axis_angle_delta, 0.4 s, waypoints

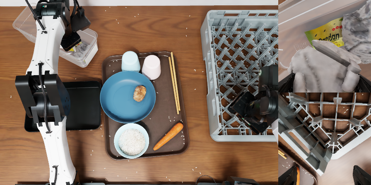R 234 -271 167, 18 1 -98, -68 -73 -13, 61. L 538 309 104, 27 20 -94, -70 -63 -34, 57. Camera 49 30 889, 33 1 -94, 0 -100 -1

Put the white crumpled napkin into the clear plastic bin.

right position: 0.0 0.0 0.0; rotation: -0.40 -0.62 0.68 0.1; gripper: 6.0
left position: 0.9 -0.2 -1.0; rotation: -0.68 0.52 -0.51 0.9; gripper: 1.7
